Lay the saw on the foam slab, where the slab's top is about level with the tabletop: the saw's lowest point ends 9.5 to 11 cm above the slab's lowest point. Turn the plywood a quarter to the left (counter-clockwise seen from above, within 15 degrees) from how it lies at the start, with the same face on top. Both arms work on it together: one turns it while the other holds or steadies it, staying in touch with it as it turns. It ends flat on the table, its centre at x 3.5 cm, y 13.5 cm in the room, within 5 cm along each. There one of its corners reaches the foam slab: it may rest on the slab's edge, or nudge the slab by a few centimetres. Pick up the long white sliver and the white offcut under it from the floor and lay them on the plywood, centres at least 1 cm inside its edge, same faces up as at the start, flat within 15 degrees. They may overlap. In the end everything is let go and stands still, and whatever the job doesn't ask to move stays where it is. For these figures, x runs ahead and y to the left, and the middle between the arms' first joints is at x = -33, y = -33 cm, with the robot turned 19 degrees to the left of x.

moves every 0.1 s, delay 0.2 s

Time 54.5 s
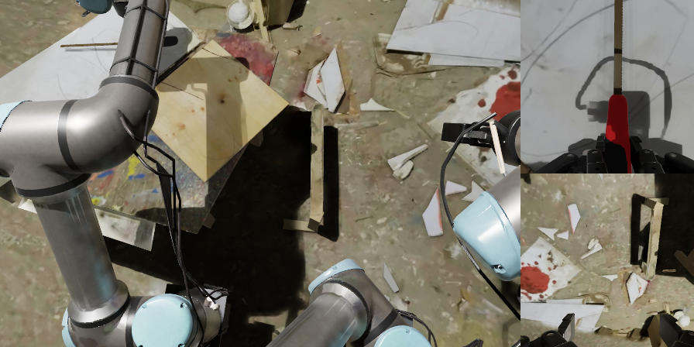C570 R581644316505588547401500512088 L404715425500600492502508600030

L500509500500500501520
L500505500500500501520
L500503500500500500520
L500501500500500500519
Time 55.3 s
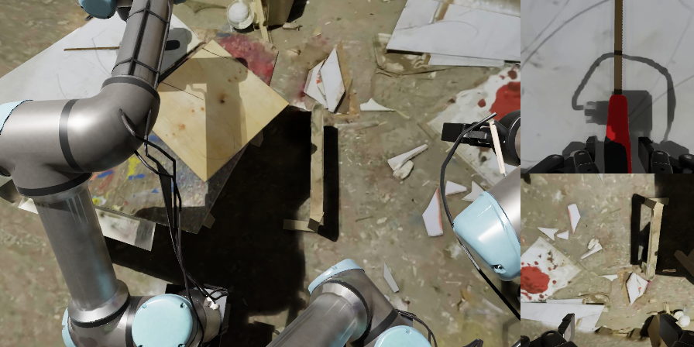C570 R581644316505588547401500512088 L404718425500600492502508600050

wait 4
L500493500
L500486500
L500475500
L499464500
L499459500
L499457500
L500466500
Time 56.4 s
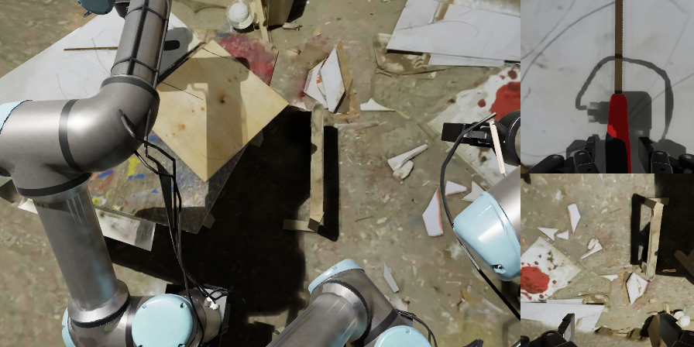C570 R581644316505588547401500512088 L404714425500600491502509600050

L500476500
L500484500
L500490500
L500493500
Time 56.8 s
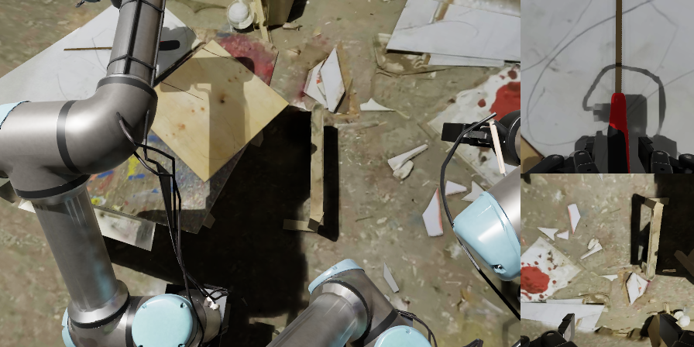C570 R581644316505588547401500512088 L404706425500600491502509600050

L500495500
L500497500
hold
hold
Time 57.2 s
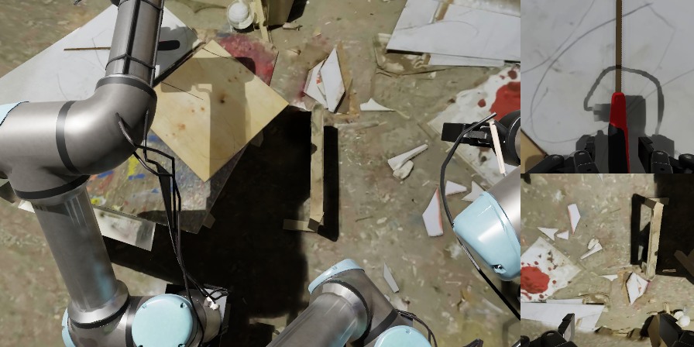C570 R581644316505588547401500512088 L404704425500600492502508600050

hold
L500502500
L500502500
L500502500
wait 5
L502501501
L509501501500497500500
L520503502500494501500
L534504502501490501500
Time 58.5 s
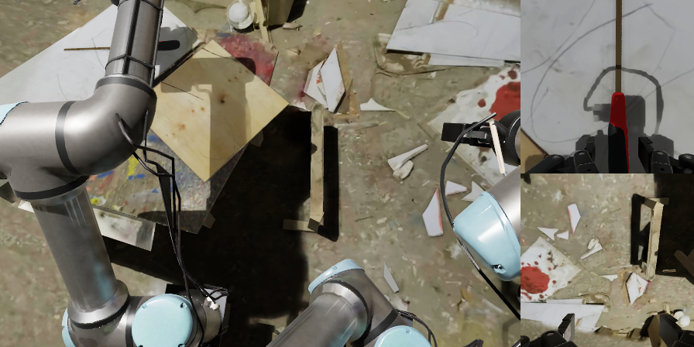C570 R581644316505588547401500512088 L404704425500600492502508600050

L548506502501486502500
L561506501502482502500
L572506499503478502500
L581507497503475502500
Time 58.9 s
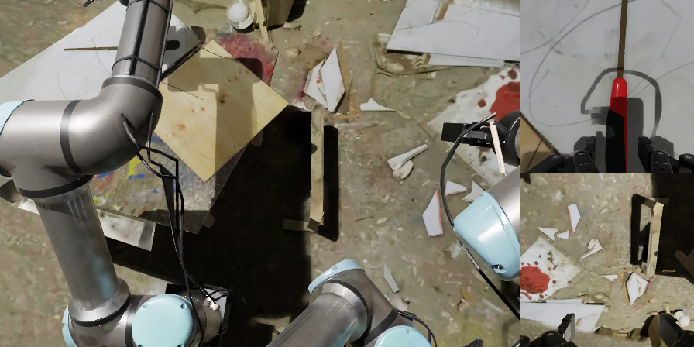C570 R581644316505588547401500512088 L409705426500600492496508600050

L588508493504473502500
L592509490504472502500
L594510486504471501500
L594510483504471501500
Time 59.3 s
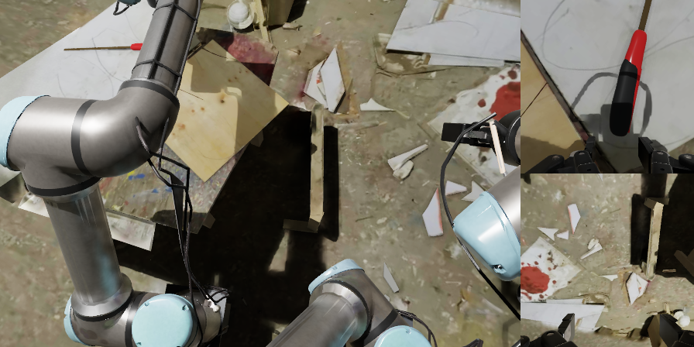C570 R581644316505588547401500512088 L429708425499600494475505597050

L591510480504471501500
L587509478503472500500
L580509476503474500500
L572508477503476499500
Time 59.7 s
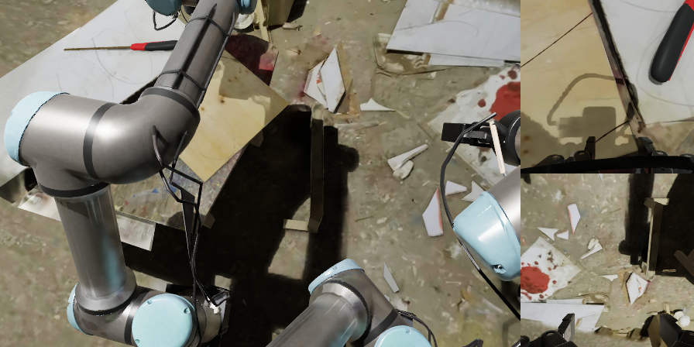C570 R581644316505588547401500512088 L449710422499600497455502589050

L562506478502479499500
L550505481502483499500
L536503486501488499500
L523501491501492500500
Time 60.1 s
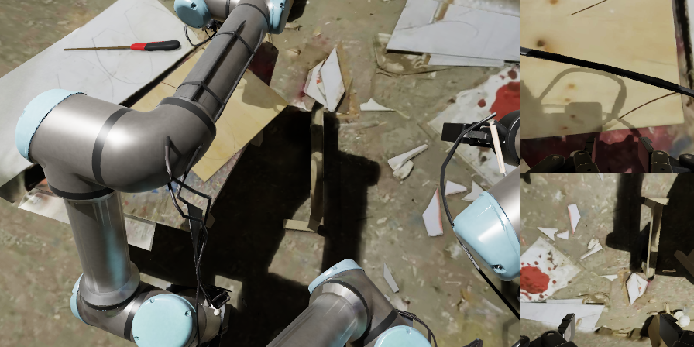C570 R581644316505588547401500512088 L469713417499600499435500576050

L513500494501496500500
L507499497
L503499499
L502499500
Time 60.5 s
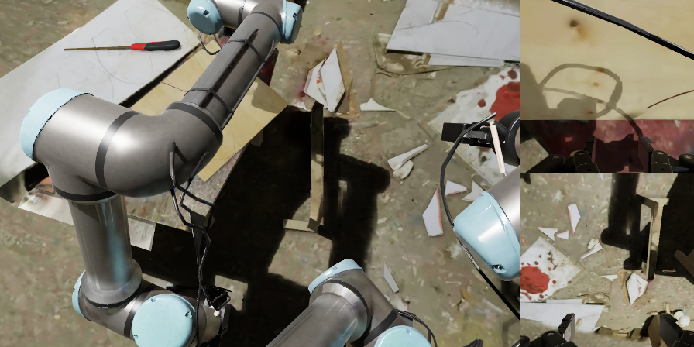C570 R581644316505588547401500512088 L476714414500600500429500571050

L501498500
hold
hold
hold
hold
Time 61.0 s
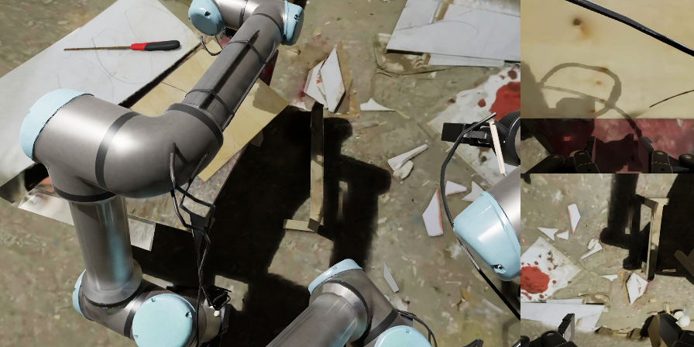C570 R581644316505588547401500512088 L476713414499600500429499571050

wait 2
R500502504501500501500
R500507516502500504500
R498515534504500508500
R493526556506500514500
R486539577507500520500
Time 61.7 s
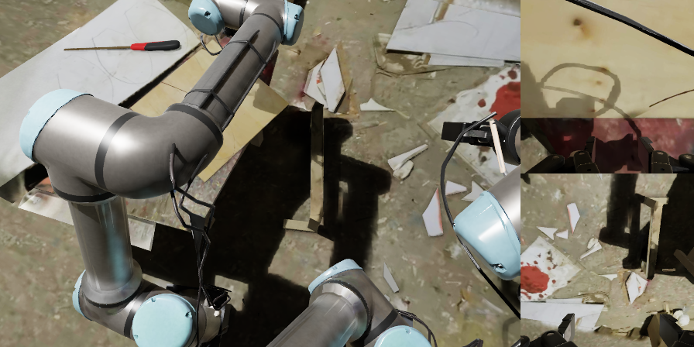C570 R582645317505588547401499512088 L476713414500600500429499571050

R473552595508500527500
R458565606508500532500
R462554584506500527500
R446564585504500530500
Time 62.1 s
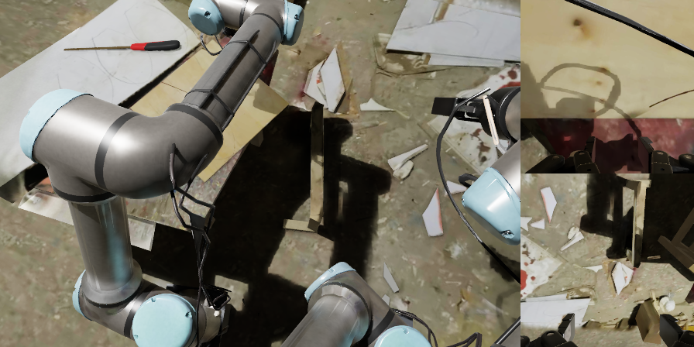C570 R579653334492585552402483511088 L476713414499600500429499571050

R429573582501499533500
R439560563500499527500
R421570562498498531500
R405577554495497534500
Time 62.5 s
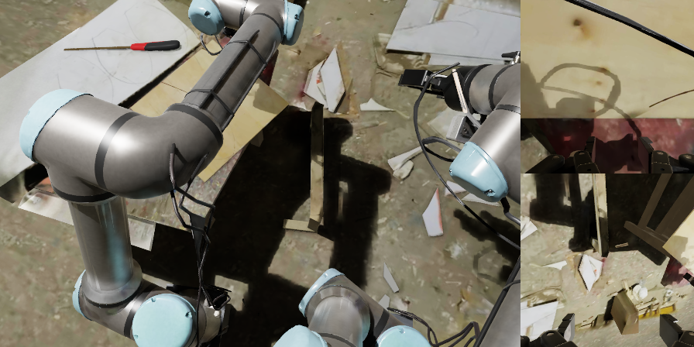C570 R567668355471578556409459510088 L476713414499600500429499571050

R420562540496498528500
R406569533493497531500
R396572522490496532500
R416558514492497525500
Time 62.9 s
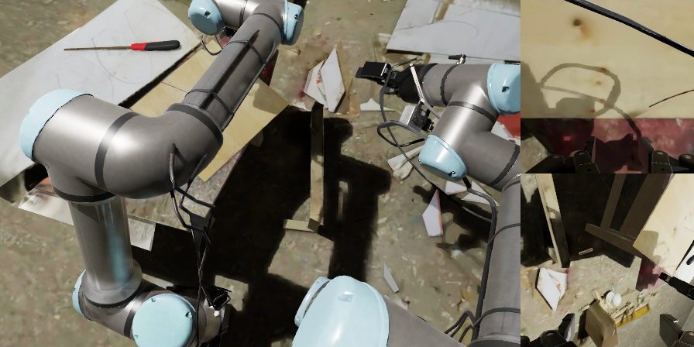C570 R548684369451569553422438510088 L476713414499600500429499571050

R409560505490496526500
R409558496489495525500
R410556489488495524500
R418549485488495522500
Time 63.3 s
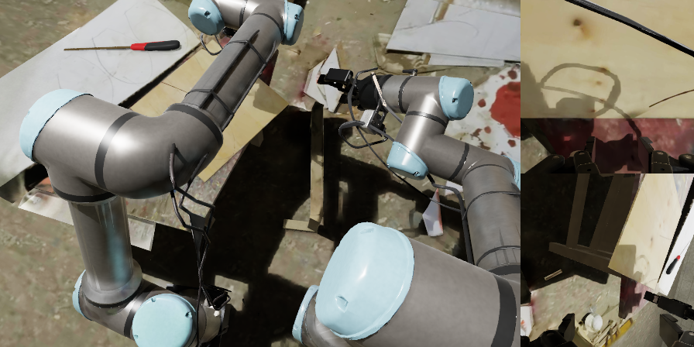C570 R526700373435559547438422513088 L476713414500600500429499571050

R436537485490496517500
R458525488493497511500
R475514492496498506500
R487508495498499503500
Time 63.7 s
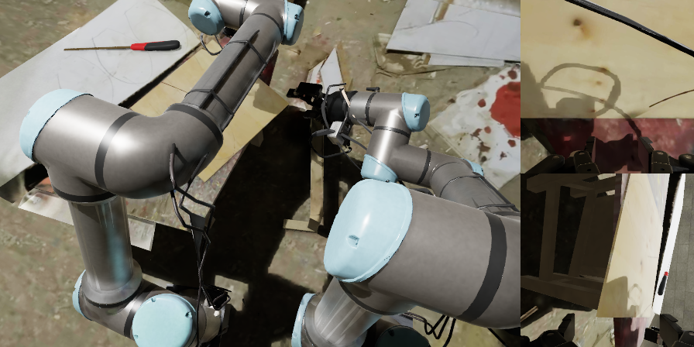C570 R507711370423551539453414518088 L476713414500600500429499571050

R494504497
R497502498
R498501499
hold
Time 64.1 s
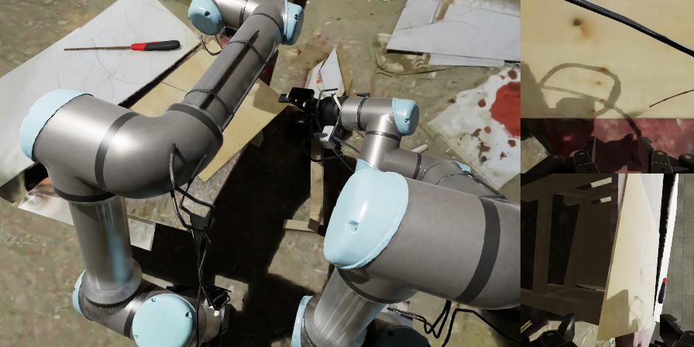C570 R502714369421549537456413520088 L476713414499600500429499571050

hold
hold
hold
hold
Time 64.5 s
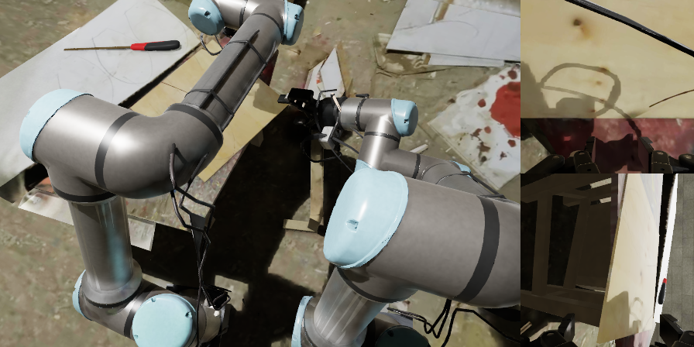C570 R502714369421548537456412520088 L476713414500600500429499571050

R496503503500500500461 L499504499500500500460
R491506505500500500461 L499508498500500500460
R487508507500500500461 L498512498500500500460
R487508507 L498512498
R485509508500500500476 L498512498499500500461
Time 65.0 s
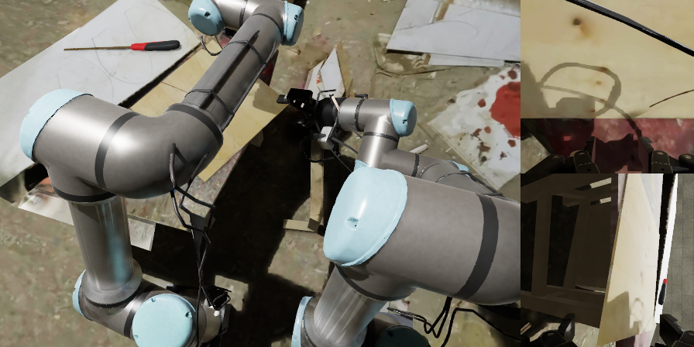C570 R501715369421548537456412520087 L476713414500600500429499571050

R484510508500500500490 L498512498499500500477
R483511509 L498511498499500500490
R484510509 L498510498500500500490
R484510508 L499508498
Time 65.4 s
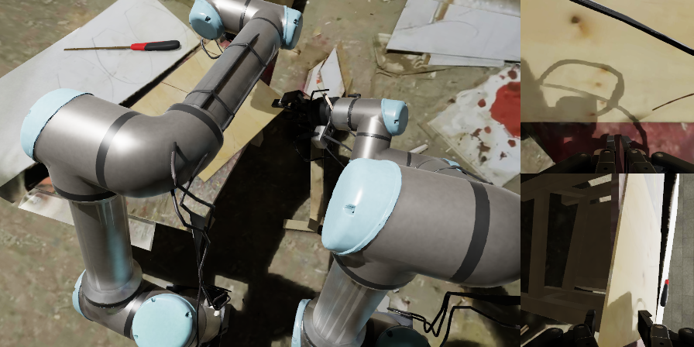C570 R497717371421548537456412520049 L476716413500600500429500571006

R485509508 L499505498
R486508507 L499503499
R490506506
R494504504
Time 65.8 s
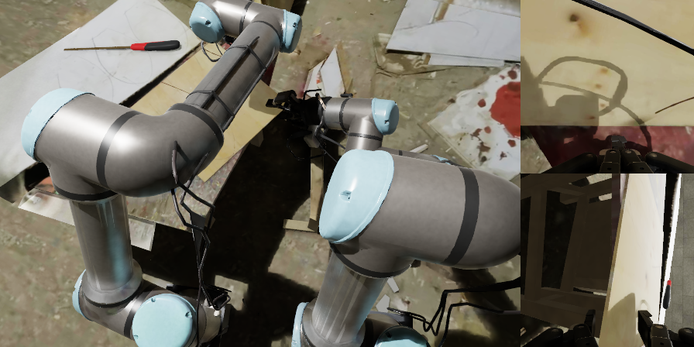C570 R493719372420548537456412520049 L476718413500600500429500570000

R497502503500500500460
R499501502500500500460
R500500501500500500460
hold
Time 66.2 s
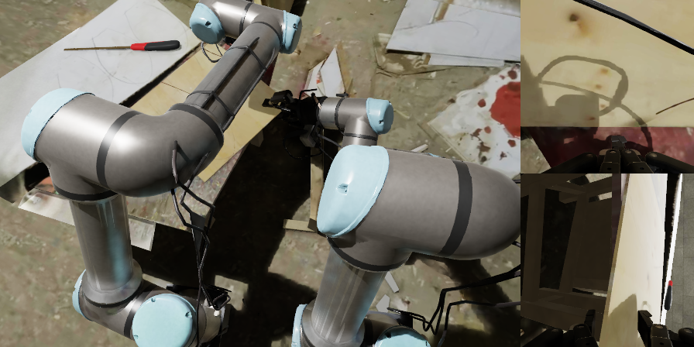C570 R491721373420548537456412520048 L476719413500600500429500570000

R500500501500500500467
R500500501500500500478
R500500501500500500478
R500500500500500500478
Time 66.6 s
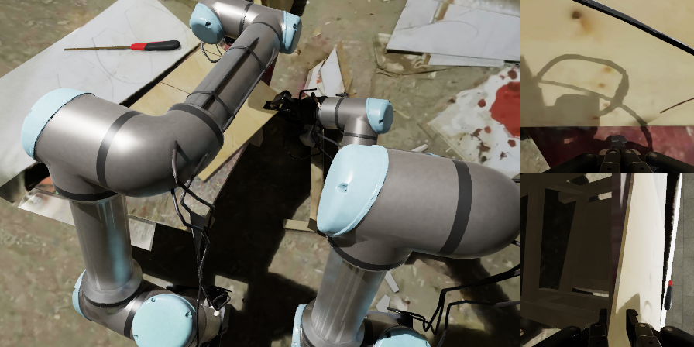C570 R491721374420548537456412520023 L476719413500600500429500571000

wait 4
R500497500 L500500499
R500494500 L499500499
R500491500 L499500498
R500488500 L499501498
R500488500 L499501498
R500489500
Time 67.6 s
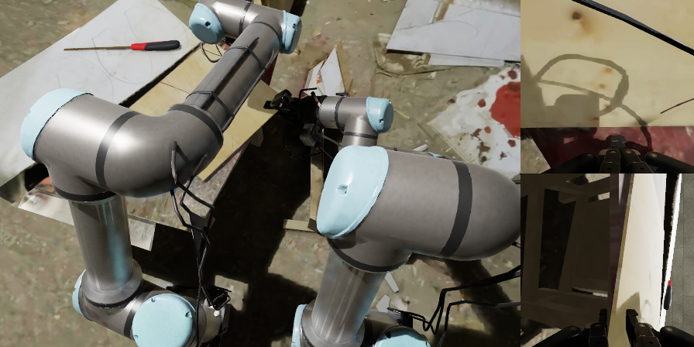C570 R491720374420548537456412521023 L475719412500600500429500571000

R500490500 L499500499
R500491501
R500491501 L499500499
R500491501
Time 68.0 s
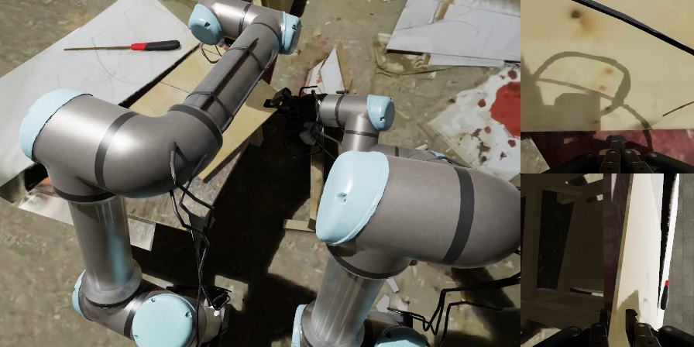C570 R491718373420548536456412521022 L475719412500600500429500570000

R500492501
R500492500 L499500499
R500493500
R500494500
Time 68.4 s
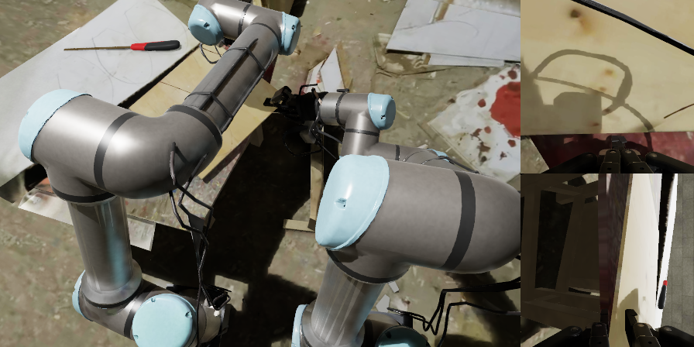C570 R491716374420548536456412521021 L475719412500600500429500571000

R500494501
R500494501
R500494501
R500494501 L499500500
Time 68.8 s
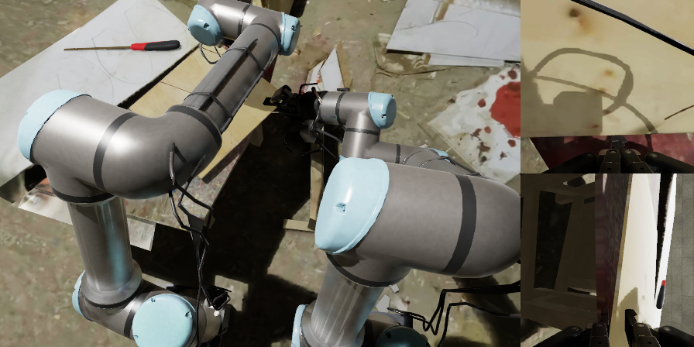C570 R491715373420548536456412521020 L475719412500600500429500571000

R500494501
R500494501
R500494500 L499500499
R500494500
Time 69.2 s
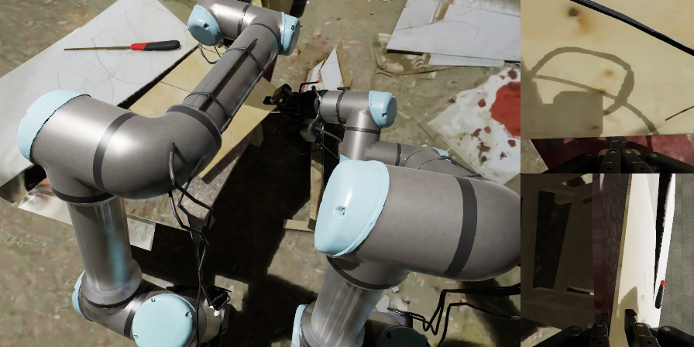C570 R491714374420548536456412521020 L475719412500600500429500571000

R500495500
R500496501
R500497501
R500498501
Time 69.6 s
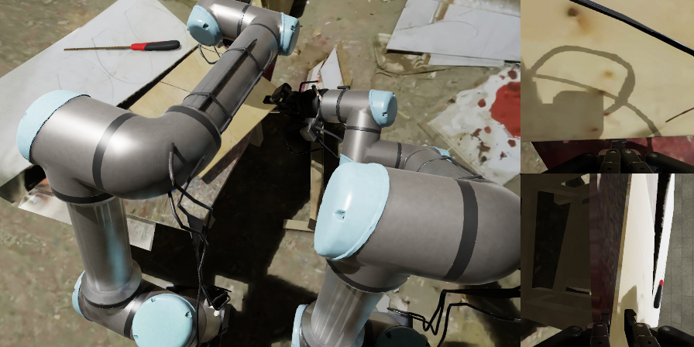C570 R491713373420548536456412521019 L474719411500600500429500571000

R500498501
hold
hold
hold
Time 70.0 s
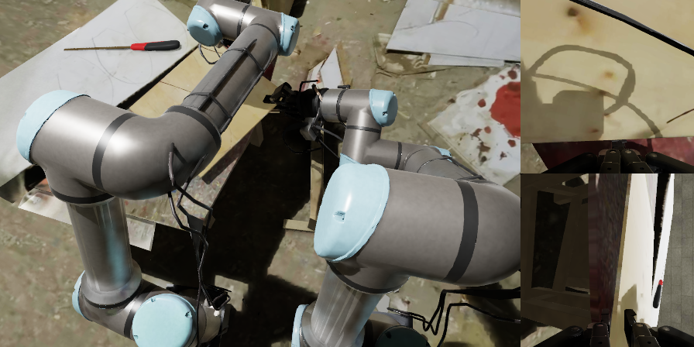C570 R491712374420548537456412521019 L474719411500600500429500571000

hold
R504496501500497500490 L496500497500494500500
R508492503500494500490 L491500493500487500500
R509492503500493500490 L491500493500486500500
R509493505500492500490 L487500491500483500500
R509496506500491500490 L484501490500482500500
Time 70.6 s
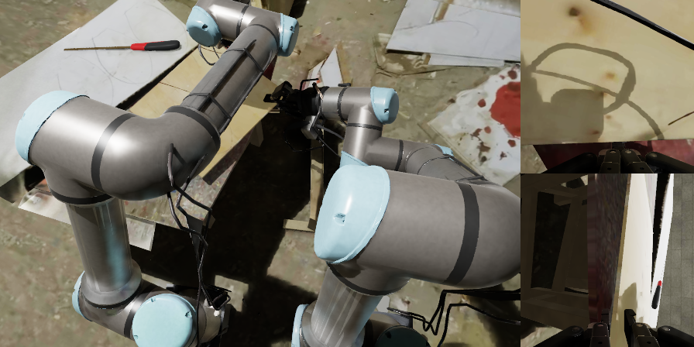C570 R492711374420548536456412520019 L474719411500600500428500569000

R507498506500491499490 L484501490500483500500
R505499508500491499490 L481501489499482500500
R503500508500491499490 L480501489499482500500
R502500509500491500490 L479500489499481500500
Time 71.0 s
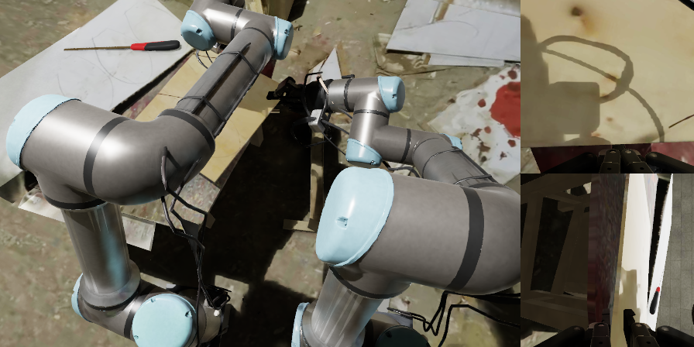C570 R493710375417548529455412517017 L471719409500600501418499557000

R500501510500491500490 L478500489500481500500
R498501510500491500490 L477500489500482500500
R496501511500491500490 L477500489500482500500
R495502509500492500490 L480500490500485500500
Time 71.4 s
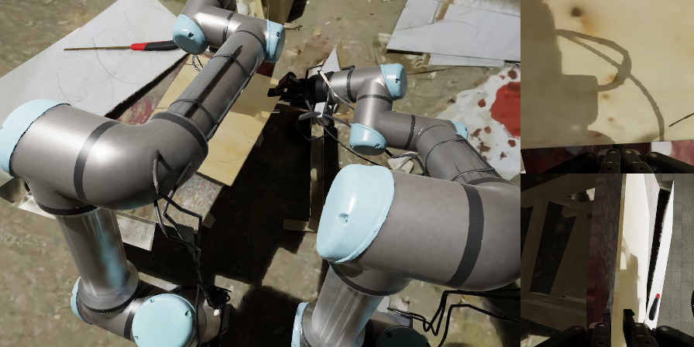C570 R494709377416549523453413513016 L466719406500600500410500543000

R494502509500492500490 L480500490500486500500
R492502509500493500490 L479501490500486500500
R491502510500493500490 L478501490500486500500
R491502510500493500490 L478501490499486500500
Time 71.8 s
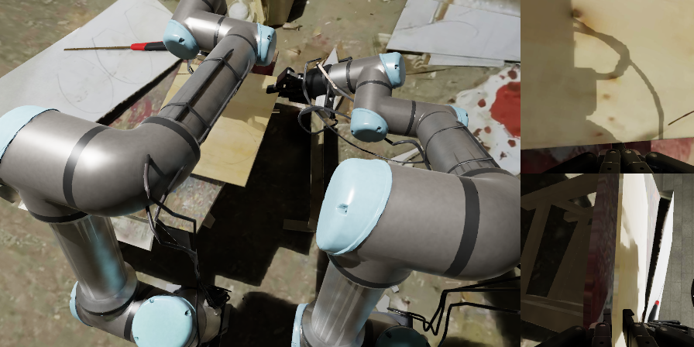C570 R493709380414548517453413510015 L461719404500600500405500531000

R489502510500493500490 L478501491499486500500
R488502510500493500490 L478501490499486500500
R487502510500493500490 L477501490499486500500
R487502510500493500490 L477501490500486500500
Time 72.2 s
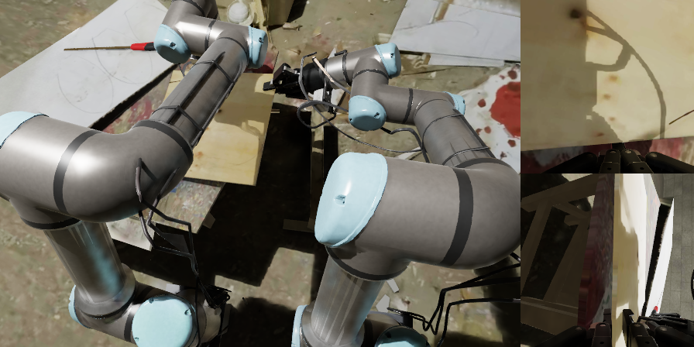C570 R490709382413548512452412507015 L456719402500600500402500520000

R489502508500494500490 L481501492500489500500
R488502508500494500490 L481501492500489500500
R487502508500494500490 L481500492500489500500
R485502509500494500490 L479500491500488500500
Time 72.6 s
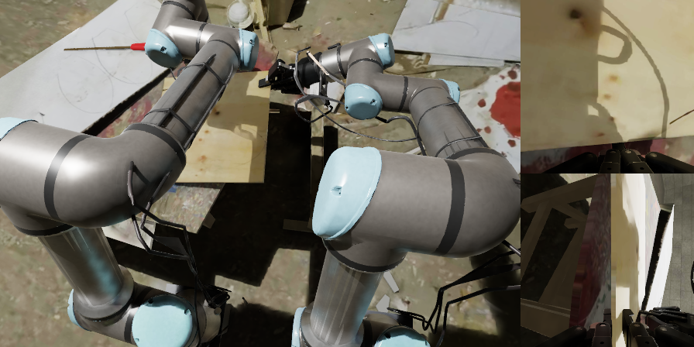C570 R487709384413548507452412504015 L451719400500600500400500509000

R484502509500494500490 L478500491500488500500
R485502508500494500490 L480501491499489500500
R484502509500494500490 L479501491499489500500
R483502509500494500490 L479501491499489500500
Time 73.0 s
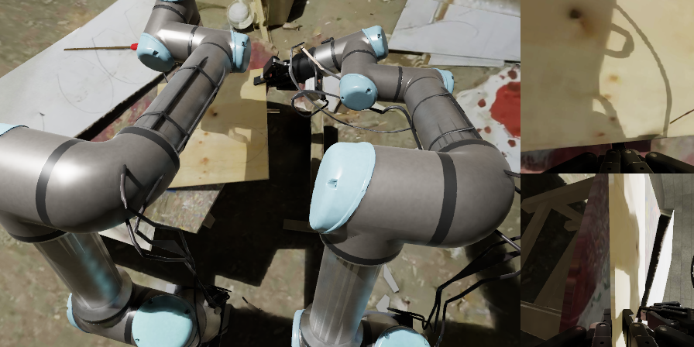C570 R484709386412548503452412501015 L446719398500600500400500499000

R482502509500494500490 L478501490499488500500
R481502509500494500490 L477501490500488500500
R482502509499494500490 L479501491500489500500
R481502509499494500490 L478501491500489501500
